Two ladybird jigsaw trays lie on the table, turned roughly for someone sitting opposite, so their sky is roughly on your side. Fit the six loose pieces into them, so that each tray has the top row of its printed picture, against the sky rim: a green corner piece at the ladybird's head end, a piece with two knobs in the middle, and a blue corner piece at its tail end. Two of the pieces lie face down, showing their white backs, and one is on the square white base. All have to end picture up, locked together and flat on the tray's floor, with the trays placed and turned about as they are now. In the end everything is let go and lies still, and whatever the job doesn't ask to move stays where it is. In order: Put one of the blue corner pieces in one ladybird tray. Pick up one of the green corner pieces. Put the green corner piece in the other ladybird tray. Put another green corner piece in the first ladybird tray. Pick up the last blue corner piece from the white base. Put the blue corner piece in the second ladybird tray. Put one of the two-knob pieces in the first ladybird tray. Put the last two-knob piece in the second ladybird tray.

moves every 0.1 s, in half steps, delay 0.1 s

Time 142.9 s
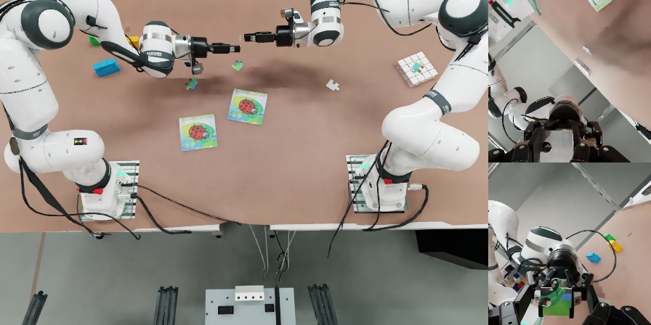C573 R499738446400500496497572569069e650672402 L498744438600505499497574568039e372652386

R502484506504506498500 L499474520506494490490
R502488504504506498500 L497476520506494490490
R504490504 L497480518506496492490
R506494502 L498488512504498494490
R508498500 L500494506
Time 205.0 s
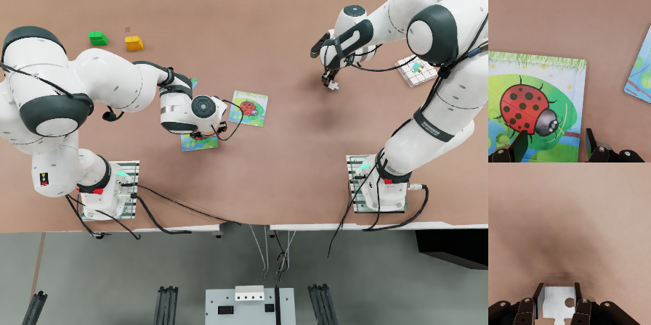C573 R587784428500599485565511575039e614630364 L466784371493599514596503529068e402629333

R362378546471504527490 L516394605473444479500
R352386550472504537490 L519396619471434471500
R348392552474504545490 L523400625471426467500
R344404554480506553490 L529406629467418463500
R342416558482508559490 L533410631466414459500
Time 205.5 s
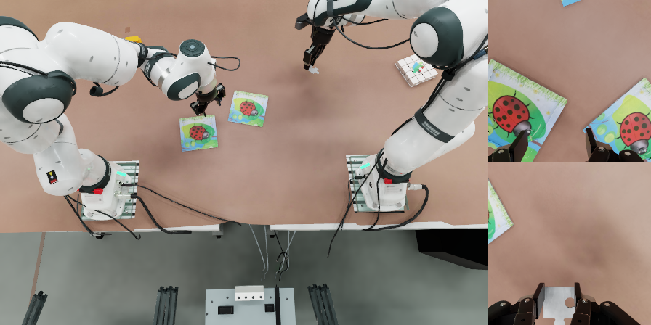C573 R562763432479593470563537569039e614630363 L469769390507600496576497565068e394627337

R338426557487510566490 L538414636460412452500
R336432557491512570490 L540418640458410448500
R332434557497514574490 L546426644452410444500
R330434555501516578490 L552434648448412442500
R338440551507518580490 L558444642443420438500
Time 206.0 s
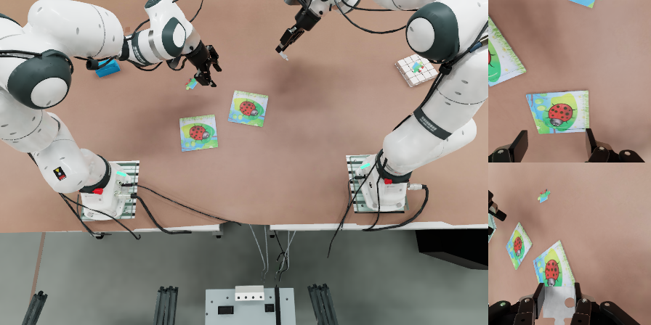C573 R531747438437571468545566561039e614633369 L477753414546588485522505597068e391628344

R346446552513520581490 L562452641441426434500
R374464547517522577490 L561462623441436430500
R396478544519524575490 L560470607441442428500
R424492537521526567490 L553480578445454428500
R447500528519524565490 L546486560449460426500
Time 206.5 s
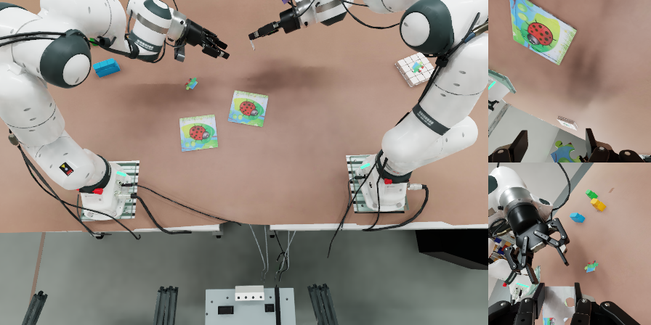C573 R504735444406530484514576563039e613638376 L488743434586550488486544588068e394634357

R467502519518520553490 L536490542459470430500
R477504513516518545490 L527492533467476435500
R486504511511512526490 L519494525480482447500
R488502508505508514490 L513494521490486458500
R490500504504504506490 L509494516497492474500
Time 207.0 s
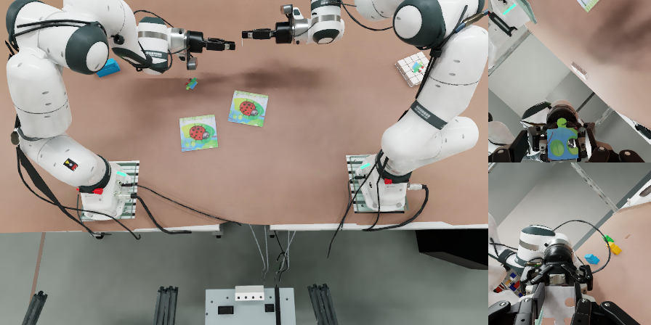C573 R498735446400501498499572570039e614645384 L494742439600509498495570571068e397643369

R490496504 L507490514501494486500
R494498502 L503488514502496492500
R496500504 L502486512502498494500
R498502504 L500490510
R498502504 L498492508
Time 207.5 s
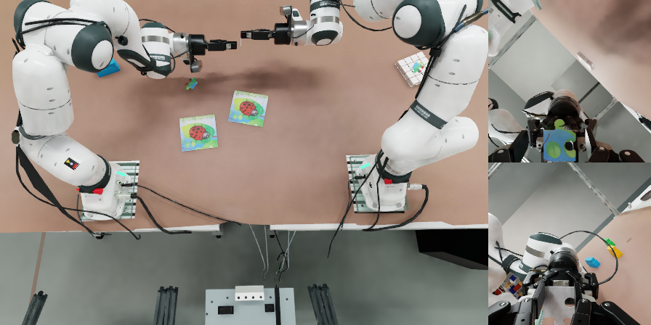C573 R497735446400500499499571571039e614645385 L496741440600502500499572570068e398646372

R498502504 L498494508
R498502504 L498496508
R498504502 L498498506
R498504502
R498504502
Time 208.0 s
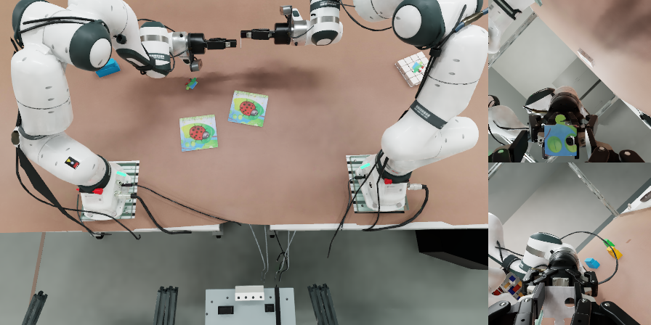C573 R497735447400500499499571571039e614645385 L495740442600500501499571570068e397646373

R498504502 L502504498
R498504502
R498502502
hold
hold
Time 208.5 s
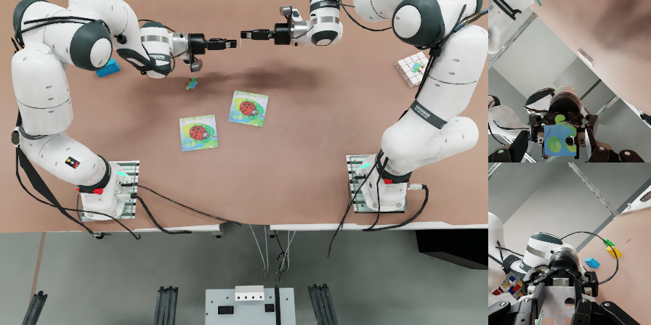C573 R497735447400500499499571571039e614646385 L495741441600500501500571570068e397647373

hold
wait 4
L504500500
L508500502
L512500504
L514502507502500500500
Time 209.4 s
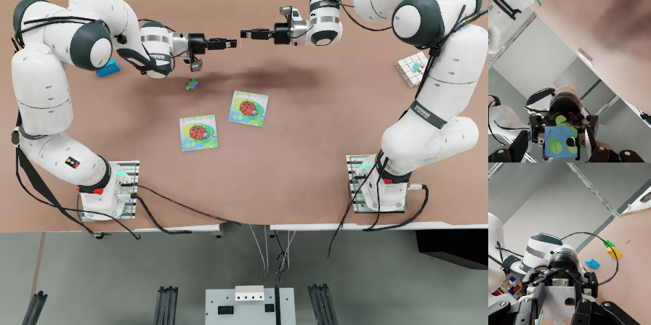C573 R497735447400499499499571571039e614646385 L496740442600500500500571570068e397647373

L516504507
L516506507
L514508505502498502488
L514508503500498502488
L512508500500498502489
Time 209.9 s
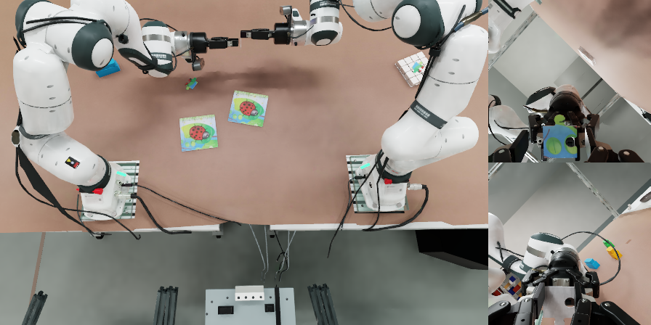C573 R497735447400499499499571571039e614646385 L497740442600499500501570571062e398647374

L510506500
L508506502
L508506502
L506506502
L506508502
L506508502
L504506502
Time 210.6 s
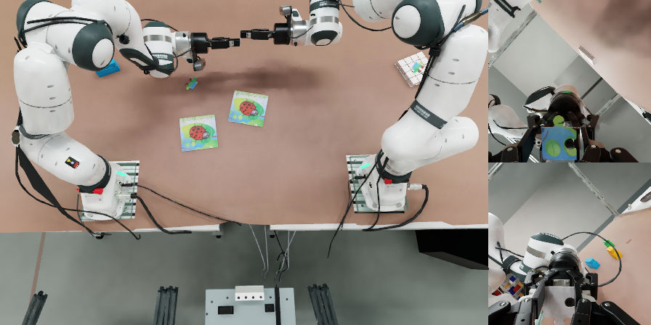C573 R497735447400499499499571571039e614646385 L498740442600499501500571571056e398648374

L504504500
hold
hold
hold
hold
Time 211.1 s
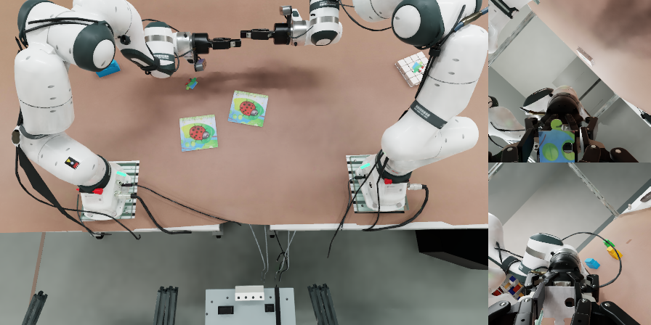C573 R497735447400499499499571571039e614646385 L499741442600500501499571571056e398648374

L498500502500500500494
L498500502500500500494
L498500502500500500486
L498500502500500500492
L498500500500500500492
hold
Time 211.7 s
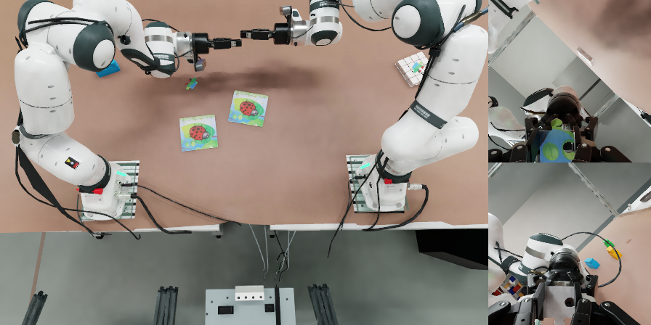C573 R497735447400499499499571571039e614646385 L499741442600500501499571571042e398648374

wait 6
L500500500500502500493
L500500500500502500493
L500500500500502500494
hold
hold
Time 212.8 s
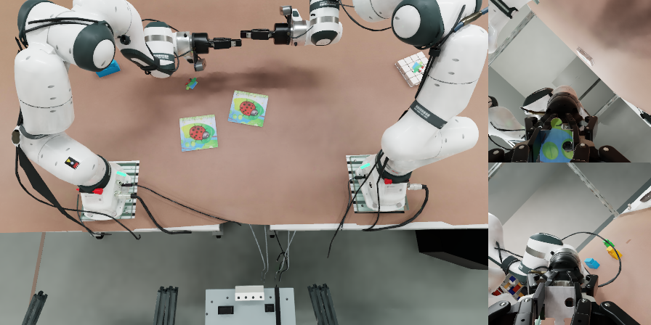C573 R497735447400499499499570571039e614646385 L499741443600500501499570571039e398648374

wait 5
L500500498500502500490
L500500498
L500500498
L500500498
L500500498
L500500498
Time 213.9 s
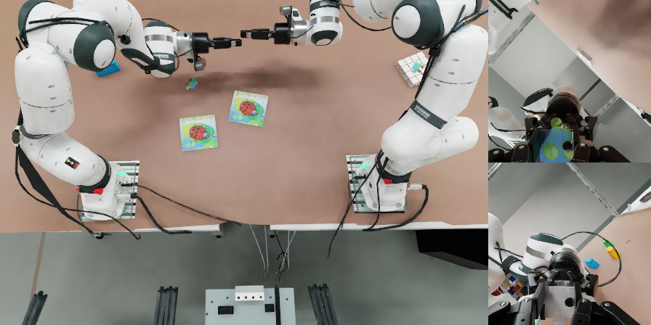C573 R497735447400499499499570571039e614646385 L499741443600500501500570571039e398648374

L500500498
hold
R500500498498498500519
R500500498498498500519 L500498498
R500500498498498500519
R502500500500500500508
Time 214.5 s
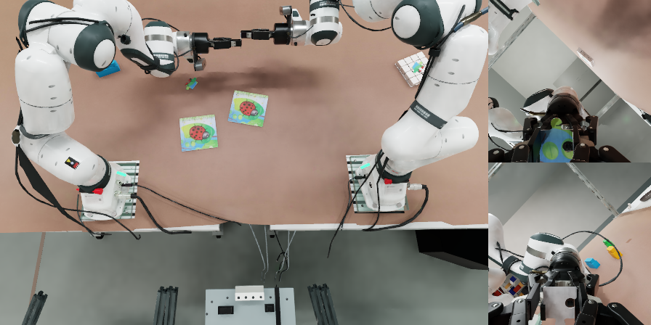C573 R497735446400499499499571570058e614646385 L499741443600500500500570571039e398648374

R504500502 L498498500
R506500504
R518502505500498498500 L496498500
R528502503 L492498500
R558504502486494491500 L484500497502498504490
R584506499475488487500 L478502497504500506490
R622508497459486478500 L470508489515500517490
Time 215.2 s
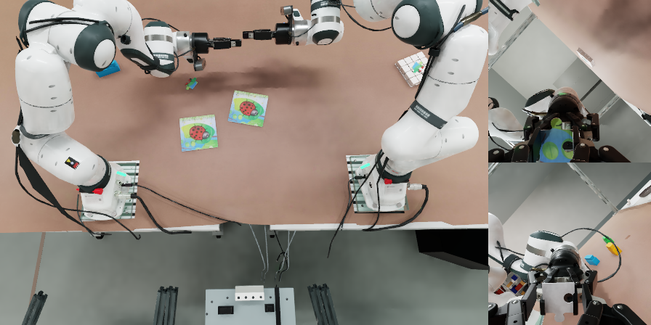C573 R500737447400501497499574567058e615646385 L499741443600500500500570571039e398648374

R650506494449486470500 L465512483525502527490
R677508487436488461500 L467520473542504538490
R693510478428490455500 L472522461556506546490
R701512472418496447500 L480528445572512553490
R701516468412500440500 L487532435580518557490
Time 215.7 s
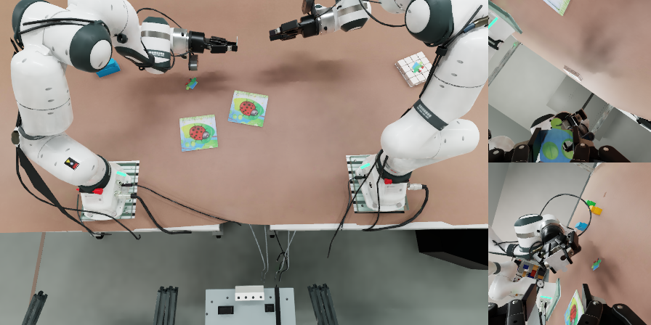C573 R532742449404522482516594530058e623641382 L494748441598522498491550586039e398644369

R699518468409508432500 L491538428588528562490
R693520468407514428500 L493544426593536564490
R691522472409522422500 L497550424597546566490
R689522478409530418500 L499556422597554568490
R689522484413538414500 L501558420595566570490
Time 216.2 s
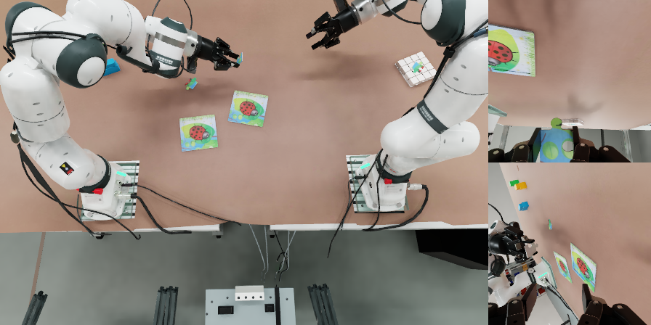C573 R570749445420550467559575470058e629637377 L496759430579561500505493600039e402638357

R689522488418546411500 L503560422593574570490
R687524488428554409500 L503558424587582568490
R685524488434560407500 L503560430581586567490
R683526487444566408500 L501566434573588567490
R683528489454570408500 L500570440567586567490
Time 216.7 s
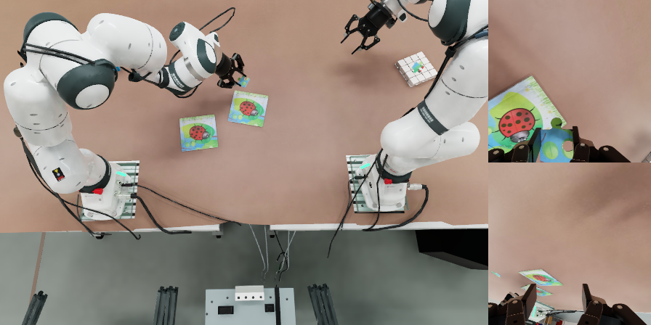C573 R604755443442571460567514427058e632635375 L499769417550586507558461571039e410638348

R682532493466576409500 L498568446557582562490
R682534493476578411500 L496562450552580560490
R681538489487580419500 L496552458546574554490
R679540481495578426500 L492546462538570550490
R677544475505576434500 L491536470530560543490
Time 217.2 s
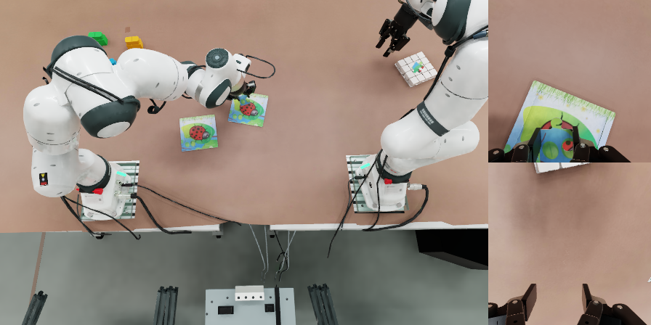C573 R645763445473590466509467406057e634634373 L500782405517596521598481510039e423644334

R675546473510576440500 L489530476527552537490
R665548475518570451500 L491522486521540527490
R659550474524566457500 L489516488517532519490
R631548477525556467500 L488510490511520512490
R611548479527550473500 L486506491508512506490
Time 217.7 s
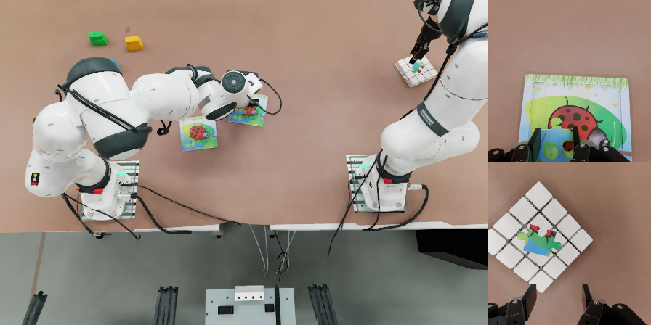C573 R676772443492598482460480411057e636633372 L499787400507595530599498485039e428648326

R577544483527538483500 L484500493504508502490
R553542488526532489500 L482498491504506500490
R528536491520520497500 L482496493502506500490
R516532493514512499500 L484496491
R506526494508506500500 L486494489
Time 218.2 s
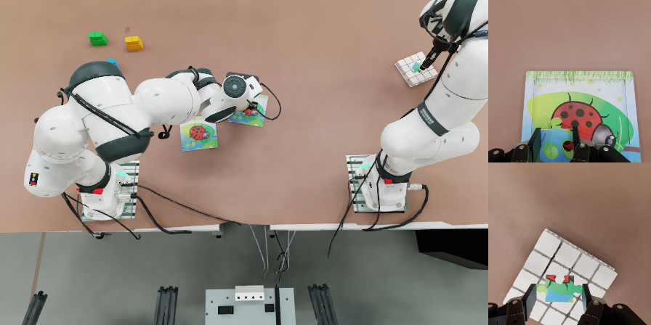C573 R690779441501600498439498421057e638633372 L497788399505595531598501482039e429649324

R502524498506502502500 L488494490502506498490
R498520498 L490492490502506498490
R498518498 L490492490502504498490
R500514498 L490492492502504498490
R500512498 L490492492
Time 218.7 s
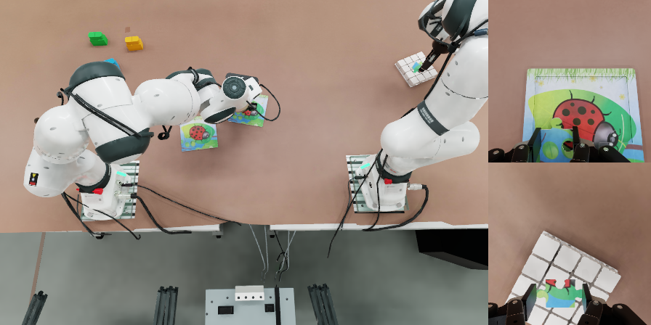C573 R690781441500600498437499422057e639634373 L497789399505595531598501482039e429649324

R502512498 L488492492
R502512498 L490492492
R502510496 L492492492
R500508494 L494490494
R498504496 L496490496
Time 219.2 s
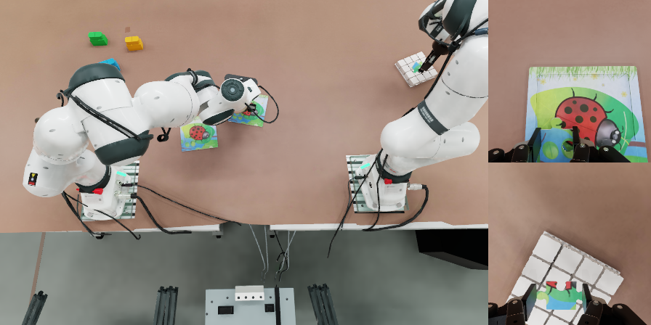C573 R691782441500600500438500422057e639634373 L496789398505595532598501481039e429648323

L496490496
L496492494
L498494496
L498496498
hold
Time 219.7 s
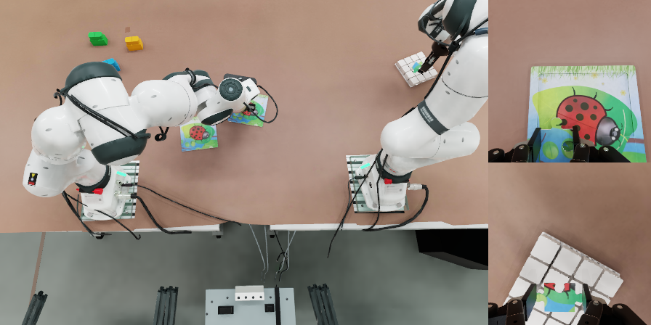C573 R691783441500600500438500421057e640635373 L496788398506595532598500481039e428647323

hold
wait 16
R500502500 L502504500
R500506498 L500506498498502500490
R502508498 L500508498496502500490
R504512498 L498510496494502500490
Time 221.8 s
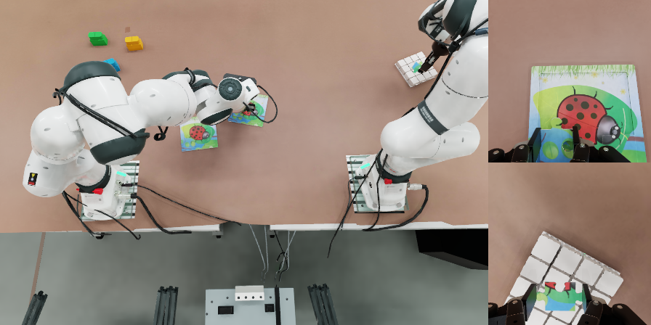C573 R691782441500600500438500422057e640634373 L495787398506595532598500480039e427647323

R506514498 L496510494494500500490
R506516498 L494510490494500500490
R506516496 L494508488
R508518496 L495508486
R508520498 L494506488
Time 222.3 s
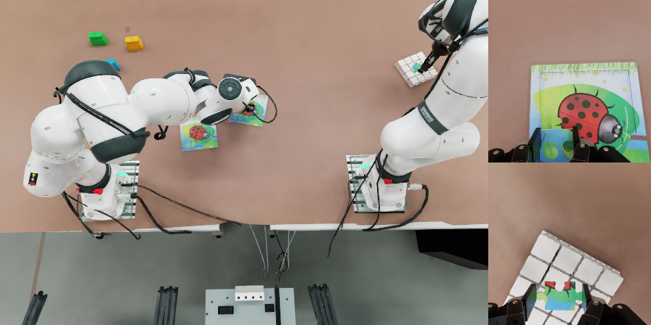C573 R691782441499600501438500422057e640634373 L495788397506595531598501479039e427647323

R508520498 L494504490
R508522498 L496504492
R508524498 L496504492
R508524498 L496504492
R508524500 L496502492
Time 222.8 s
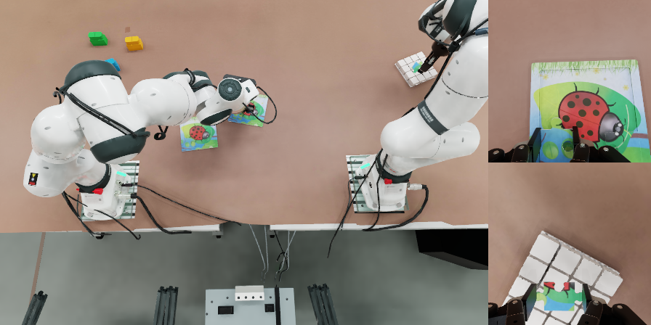C573 R690783441499600501438500422057e640635373 L494789397505595530598501479039e427647324

R508526500 L498500494
R508526500 L498498496
R508524500498500498491 L498498496
R506520500498500498491 L498498496
R504518502498500498491 L498498496
